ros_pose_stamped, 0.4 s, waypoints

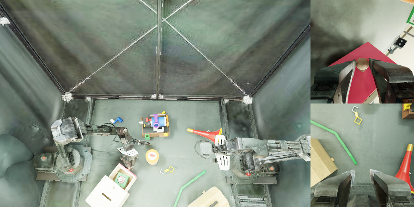R -1 -255 238, 0 29 -96, 100 1 0, 26. L -25 146 56, -73 -18 -66, -43 -63 65, 21. Camera -229 12 1245, 45 0 -89, 2 -100 1
right_pose: {position: {x: -0.0009, y: -0.2553, z: 0.2380}, orientation: {x: -0.697, y: -0.702, z: -0.103, w: 0.103}}
right_gripper: {position: 0.0259}
left_pose: {position: {x: -0.0252, y: 0.1458, z: 0.0562}, orientation: {x: 0.840, y: -0.351, z: -0.332, w: 0.247}}
left_gripper: {position: 0.0209}

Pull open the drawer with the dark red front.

right_pose: {position: {x: -0.0007, y: -0.2555, z: 0.2378}, orientation: {x: -0.697, y: -0.702, z: -0.103, w: 0.103}}
right_gripper: {position: 0.0265}
left_pose: {position: {x: -0.0228, y: 0.1442, z: 0.0562}, orientation: {x: 0.841, y: -0.350, z: -0.329, w: 0.248}}
left_gripper: {position: 0.0147}
